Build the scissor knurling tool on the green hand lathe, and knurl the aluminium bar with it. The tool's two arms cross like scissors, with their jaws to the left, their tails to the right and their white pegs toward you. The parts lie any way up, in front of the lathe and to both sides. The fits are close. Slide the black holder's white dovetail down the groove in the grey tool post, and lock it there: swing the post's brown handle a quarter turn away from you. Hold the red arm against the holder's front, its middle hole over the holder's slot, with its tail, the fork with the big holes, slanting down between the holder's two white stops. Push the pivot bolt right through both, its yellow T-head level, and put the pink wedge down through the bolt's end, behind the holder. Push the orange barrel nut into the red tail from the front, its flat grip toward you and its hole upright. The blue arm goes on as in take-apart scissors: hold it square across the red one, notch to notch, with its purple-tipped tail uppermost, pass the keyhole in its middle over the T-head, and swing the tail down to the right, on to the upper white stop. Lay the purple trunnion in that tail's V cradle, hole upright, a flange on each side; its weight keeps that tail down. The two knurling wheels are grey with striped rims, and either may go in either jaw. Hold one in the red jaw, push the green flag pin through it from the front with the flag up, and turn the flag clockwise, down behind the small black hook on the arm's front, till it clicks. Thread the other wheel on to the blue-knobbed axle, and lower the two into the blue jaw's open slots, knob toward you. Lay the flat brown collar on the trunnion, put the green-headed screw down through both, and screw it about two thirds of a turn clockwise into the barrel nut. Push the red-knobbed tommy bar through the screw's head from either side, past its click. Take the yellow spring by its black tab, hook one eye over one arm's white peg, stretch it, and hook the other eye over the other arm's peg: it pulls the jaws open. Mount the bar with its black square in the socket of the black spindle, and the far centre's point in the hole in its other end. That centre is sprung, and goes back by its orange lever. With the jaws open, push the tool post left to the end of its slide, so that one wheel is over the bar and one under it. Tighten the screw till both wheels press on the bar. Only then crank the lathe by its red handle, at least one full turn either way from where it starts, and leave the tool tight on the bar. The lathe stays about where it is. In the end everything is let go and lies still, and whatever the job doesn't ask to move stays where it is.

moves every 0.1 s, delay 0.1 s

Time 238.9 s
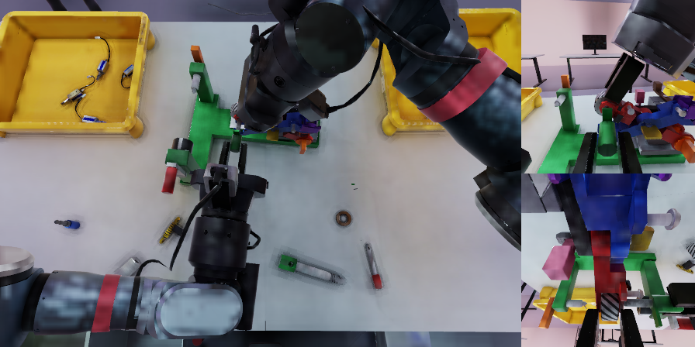C573 R495612312453588508488502401017e573564265 L493615299513499599599500487016e429585236

L500500504
L500501504
L500501503
L500500503
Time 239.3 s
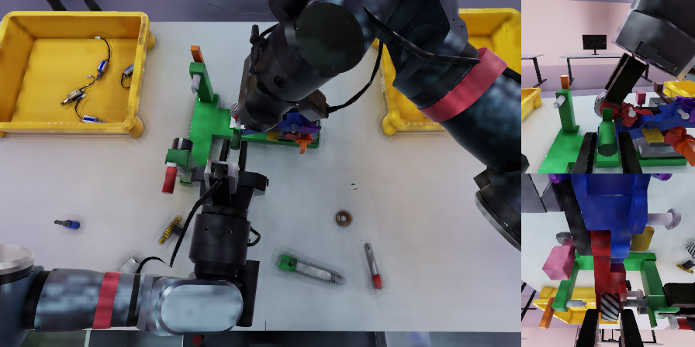C573 R495612312453588508488502401017e573564265 L493616300513499599599500487016e429584237

L500500503
L500500503
L500501503
L500501504
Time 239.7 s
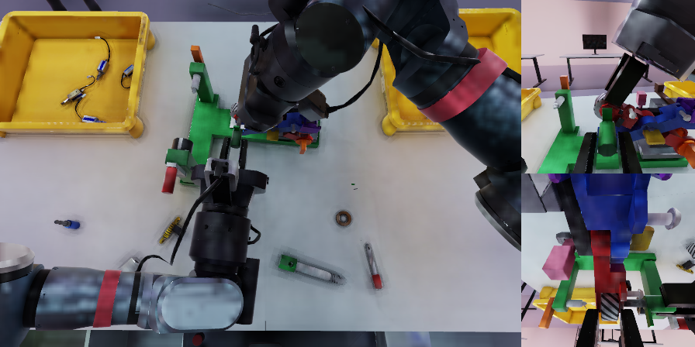C573 R495612312453588508488502401017e573564265 L493616301513499599599500487016e429584237

L501500504
L501500503
L501500503
L500500503
